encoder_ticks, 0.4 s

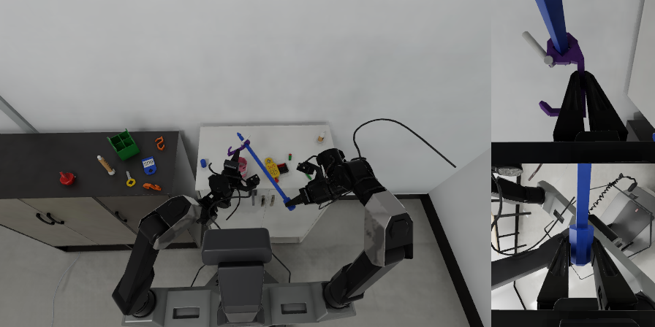R joints 12 96 -84 67 47 -6, 228 -160 197, -7 76 -65, 34 -60 -73, 22. L joints -47 125 -58 -72 29 95, 434 -4 179, 95 -30 3, 4 3 -100, 6. Camera -81 -7 958, 52 -3 -86, -4 -100 1
2183,3139,1090,2812,2586,1984,22,1512,3467,1383,1233,2378,3129,6

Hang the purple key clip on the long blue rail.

2183,3139,1090,2812,2587,1983,0,1508,3465,1386,1233,2380,3131,21
